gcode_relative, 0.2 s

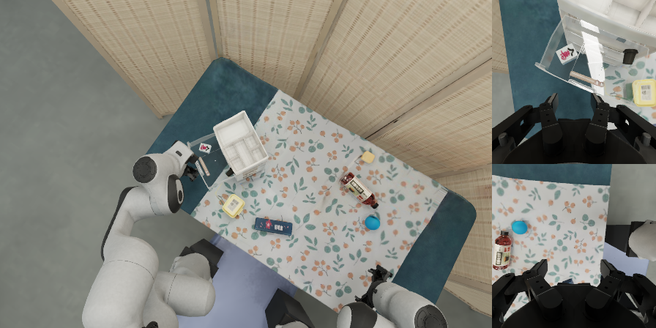R 332 -249 316, 0 -2 -100, -100 -2 0, 85. L 353 470 215, 25 -2 -97, -14 -99 -2, 54. Camera 316 193 1241, 15 9 -98, 54 -84 0

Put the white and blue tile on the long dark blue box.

T2 G91 G1 X31.9 Y-3.3 Z-2.3 A0.8 B-0.5 C11.6 S53.7
